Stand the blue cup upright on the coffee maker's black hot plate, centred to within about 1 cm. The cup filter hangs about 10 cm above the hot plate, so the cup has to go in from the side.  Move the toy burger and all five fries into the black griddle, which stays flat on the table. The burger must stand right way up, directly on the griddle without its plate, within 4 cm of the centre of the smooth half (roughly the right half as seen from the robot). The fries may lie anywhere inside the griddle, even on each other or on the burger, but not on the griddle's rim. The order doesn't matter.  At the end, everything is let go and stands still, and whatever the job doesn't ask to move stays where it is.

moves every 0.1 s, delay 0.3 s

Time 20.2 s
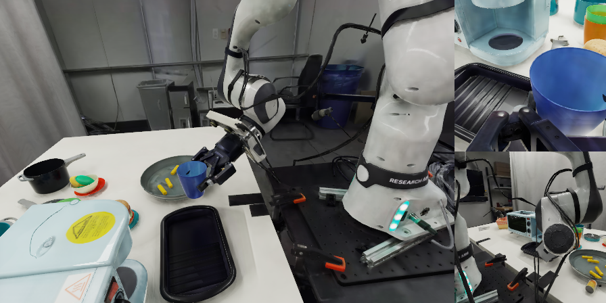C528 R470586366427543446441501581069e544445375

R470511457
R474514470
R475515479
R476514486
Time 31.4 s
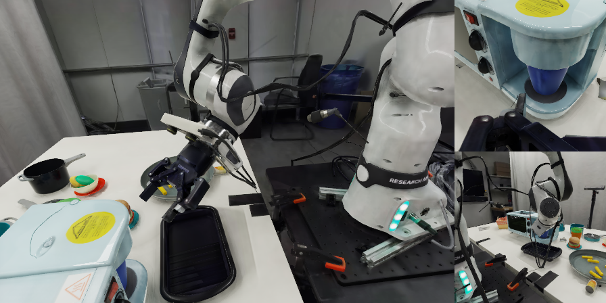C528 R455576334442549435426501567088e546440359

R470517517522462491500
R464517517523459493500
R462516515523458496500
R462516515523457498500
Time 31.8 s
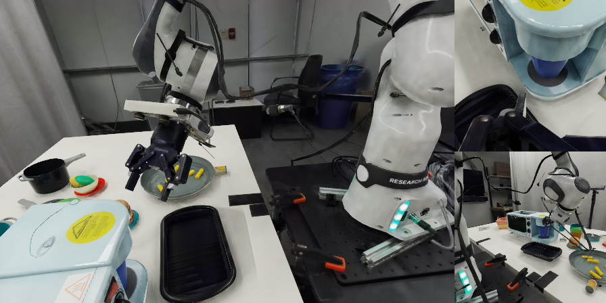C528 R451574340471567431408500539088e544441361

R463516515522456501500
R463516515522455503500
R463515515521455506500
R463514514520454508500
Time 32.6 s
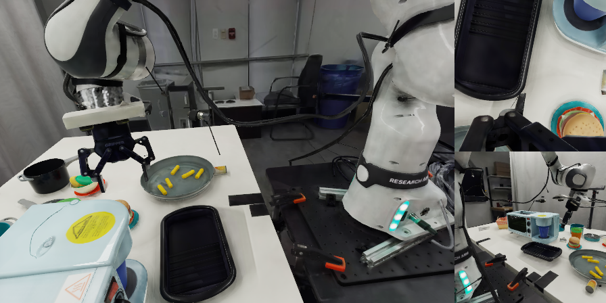C528 R437577353515595472411500454088e529451357

R458520519510462515500
R459525518507470512500
R469530512503481507500
R476533505501487504500
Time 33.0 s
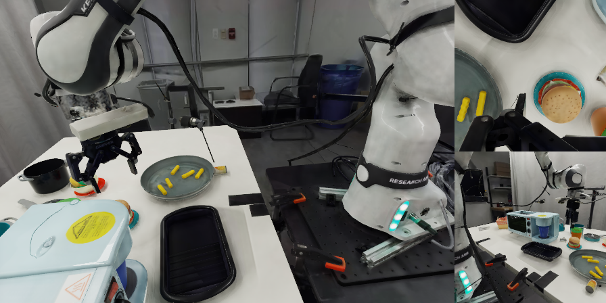C528 R429578359508600495439501421088e527453355

R481531499500492502500
R483527496500494502500
R484522495500495502500
R485518495499495502500
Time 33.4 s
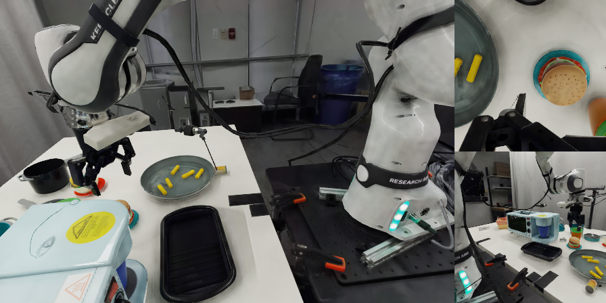C528 R424584364502600500453501412088e524456355

R486514495499495501500
R486511495499495501500
R486509495499495502500
R487509495499496501500
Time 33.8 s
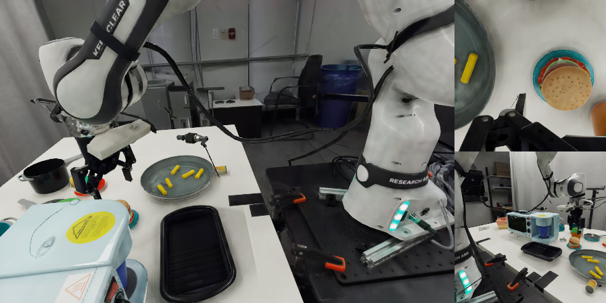C528 R423589364502600501454501411088e522459355

R487509495499496501500
R487509495499496501500
R488509495499496501500
R488509495499496501500
R488509495499496501500
R488509495499496501500
R488509495499496501500
R489509494499496501500
R491507494
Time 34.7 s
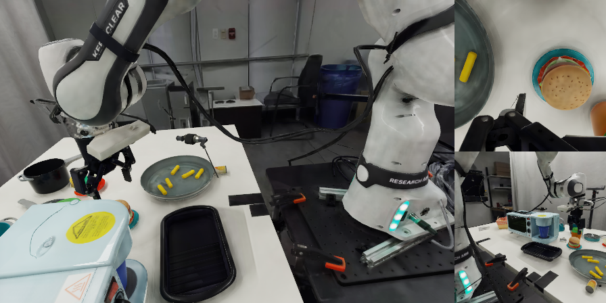C528 R423589365501600501454501411088e522459355

R494504494
R496501495
R497499495
R498499496
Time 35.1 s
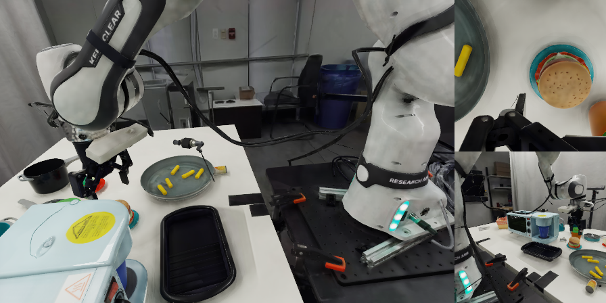C528 R421591364501600501457501410088e520461355

R499499496
R500500496
R500500497
R500500497
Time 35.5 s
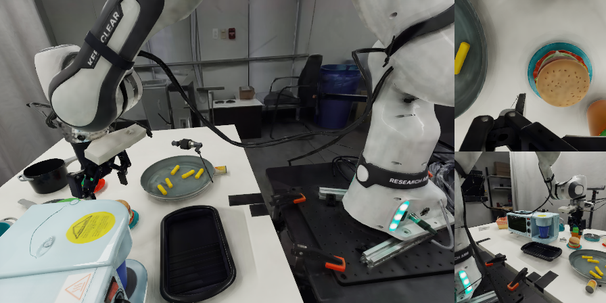C528 R420591364501600501458501409088e519462355

R500500497
R500500497
R500500497
R501500497
R501500498
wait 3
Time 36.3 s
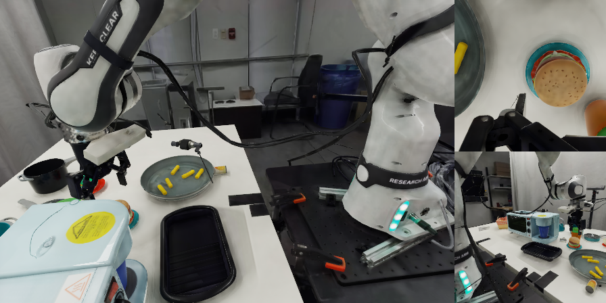C528 R420591363500600500458500409088e519462355

R501512500
R500523500
R500536500
R500545500
R499542500
R498535500
R496523501
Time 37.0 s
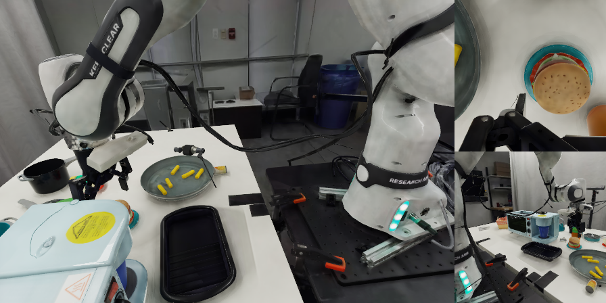C528 R420597363500600500458500409088e518464355

R495515501
R495507501
R496502501
R497500501
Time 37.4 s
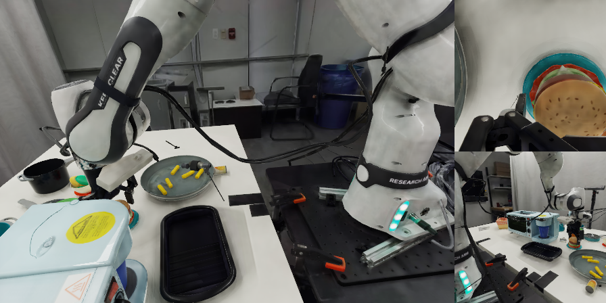C528 R421608363501600500457500409088e514470356

R497499500
R498500500
R498500500
hold
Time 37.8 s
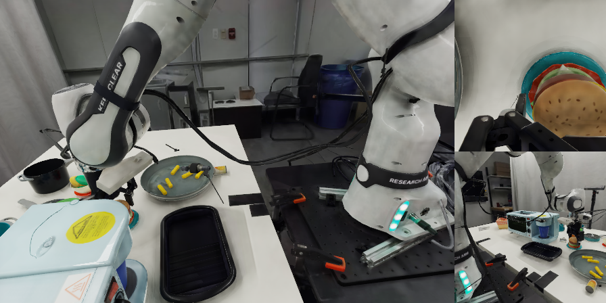C528 R420609363500600500457500409088e513471356

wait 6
R500501500500500500460
R500500500500500500460
R501500500500500500460
R501500500500500500460
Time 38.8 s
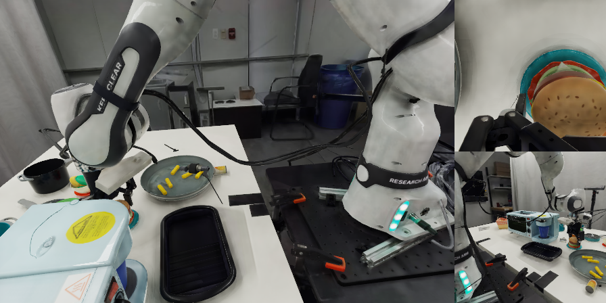C528 R420609363500600500458500409086e513472356

R502501500500500500460
R502501500500500500460
R502501500500500500460
hold
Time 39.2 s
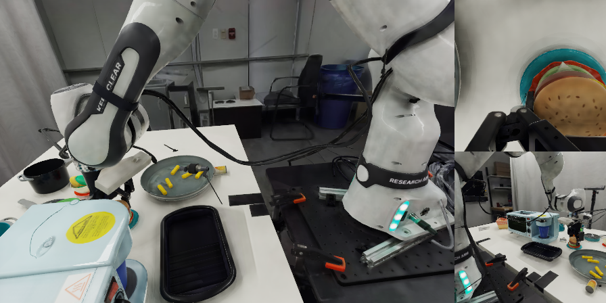C528 R419609363500600500458500409072e513472356

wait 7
R502491500
R502482500
R516470497500501500490
R531457494500502500490
R554450489500506499490
R573447484500510500490
R587449481501515500490
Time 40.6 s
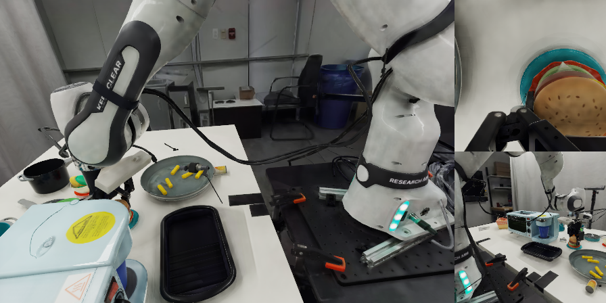C528 R420607363500600500458500409072e514469356

R595453480501517500490
R599462481501518500490
R600470483501519500490
R590493486501517501490
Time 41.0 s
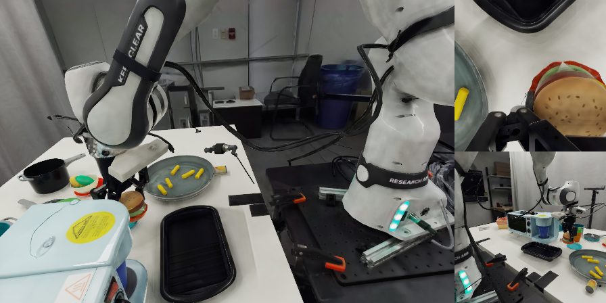C528 R435597359500600499451500413072e525456354

R578513489501515501490
R554526494500511501490
R532533498500508501490
R513528501500505501490
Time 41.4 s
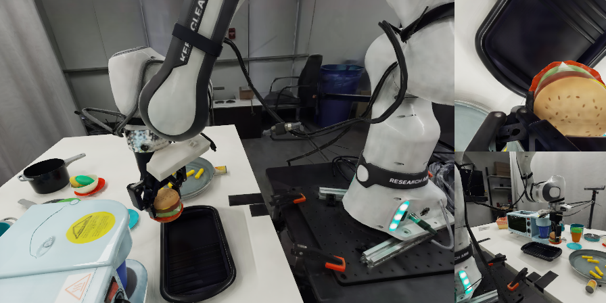C528 R461594353501600500438500422072e538444350

R502525501501504501490
R498520501
R497515501
R495510501
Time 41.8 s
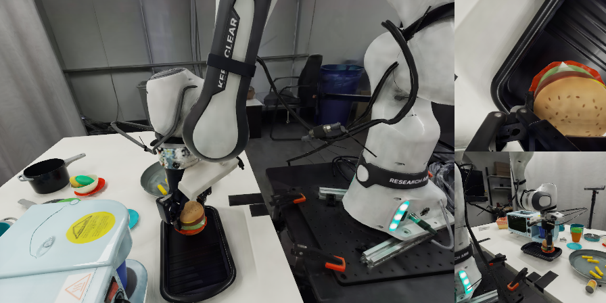C528 R472603351500600499434500425072e538444350

R494507501
R493503501
R492501501
R493501501
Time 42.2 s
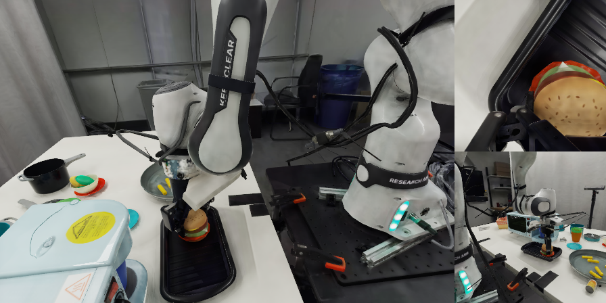C528 R473608351500600500433500426072e534447350

R493501501
R493501501
R494501501
R494501501
R494501501
R494501501
R494501501
R494501501
R496501501
R498501501
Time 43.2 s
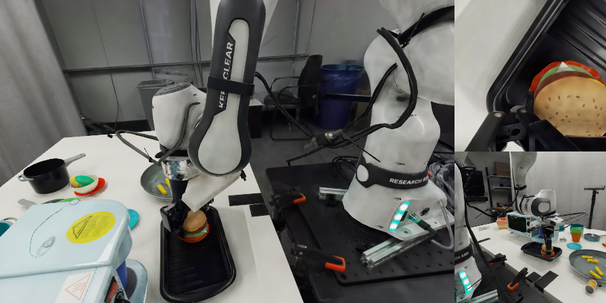C528 R473608351500600500433500426072e533448349

hold
hold
hold
R500500501500500499514
